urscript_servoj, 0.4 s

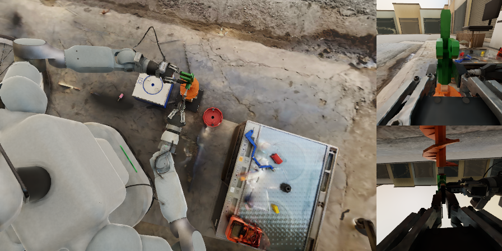R joints -39 51 -56 103 -153 -21 -38, 421 67 332, 80 61 -1, -61 80 -1, 8. L joints 59 -38 6 -88 -48 -27 30, 489 123 353, 61 -79 0, -79 -61 0, 26. Camera 319 -126 1253, 6 9 -99, 83 -56 0
servoj([-0.6864, 0.8831, -0.9722, 1.7911, -2.6707, -0.3733, -0.6603]) # right
rq_move(236) # right
servoj([1.0297, -0.6579, 0.1131, -1.5410, -0.8304, -0.4681, 0.5150]) # left
rq_move(190) # left

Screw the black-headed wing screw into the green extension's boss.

servoj([-0.6734, 0.9017, -0.9685, 1.7775, -2.6579, -0.3630, -0.6526]) # right
rq_move(255) # right
rq_move(255) # left
